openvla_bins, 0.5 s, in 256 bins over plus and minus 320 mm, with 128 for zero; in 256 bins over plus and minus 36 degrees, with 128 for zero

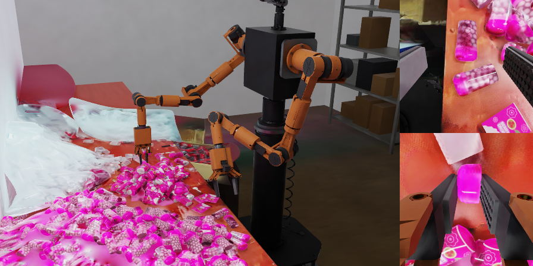R -288 152 2182, 0 94 35, 96 -10 28, 20. L 110 250 1685, 16 97 -19, -93 8 -35, 72. Camera 910, 0 -94 -34

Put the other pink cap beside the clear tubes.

128 116 124 128 128 128 35 128 128 128 128 128 128 254
